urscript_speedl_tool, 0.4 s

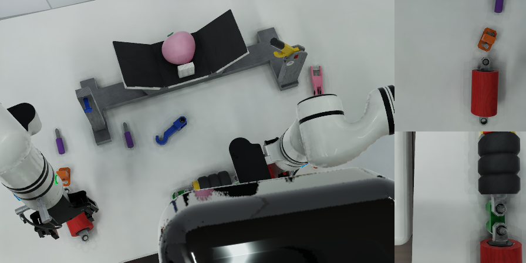R 143 894 283, -4 99 14, -29 -15 94, 42. L -203 794 159, 5 99 -12, 89 1 45, 54. Camera 922, 0 93 37, 100 0 0

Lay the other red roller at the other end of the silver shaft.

speedl(in_tool([-0.001, 0.000, 0.000, 0.00, 0.02, 0.00]), a=5) # right
rq_move(0) # right
speedl(in_tool([0.080, -0.001, 0.109, -0.01, 0.20, 0.01]), a=5) # left
rq_move(0) # left
